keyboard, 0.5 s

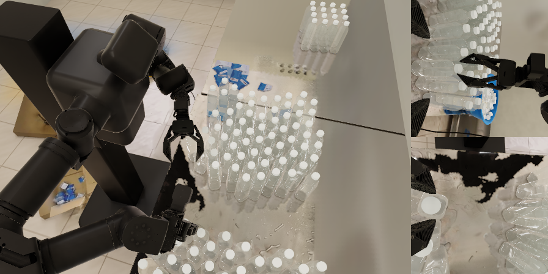R -71 945 268, 12 93 35, 95 0 -33, 41. L -78 878 455, 3 34 -94, -100 0 -4, 86. Camera 1148, 0 84 55, 100 0 0

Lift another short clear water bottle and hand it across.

R> f13 x5 L> x1
